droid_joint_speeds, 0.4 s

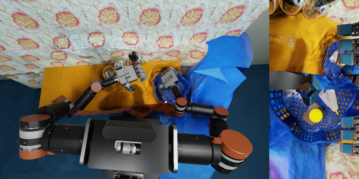R joints 143 -71 -3 100 -15 -67 -132, 456 -285 144, -5 -64 -76, -99 12 -3, 76, tips -99 -53 143, -123 -145 145, -95 -162 142, -67 -178 139. L joints -113 -89 -53 87 -77 -29 -121, 395 -1 259, 3 -10 -99, 84 -54 8, 59, tips -101 58 140, -110 133 142, -81 146 139, -51 156 134. Camera 36 -15 1238, 31 2 -95, 7 -100 0

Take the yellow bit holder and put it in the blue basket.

done
